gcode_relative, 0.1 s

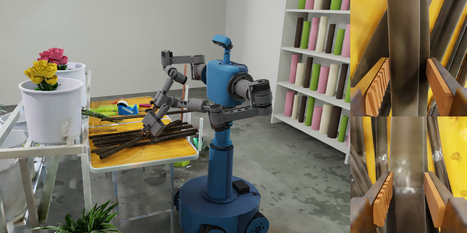R 413 -210 146, 51 2 -86, -9 -99 -8, 26. L 512 -62 59, 46 -34 -82, 41 -74 54, 31. Camera 949 1675 838, -32 -88 -34, -94 35 0

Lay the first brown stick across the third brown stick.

T1 G91 G1 X0.0 Y0.0 Z0.0 A0.0 B0.0 C0.0 S19.1
T2 G91 G1 X0.0 Y0.1 Z-4.8 A0.0 B0.0 C0.0 S24.1
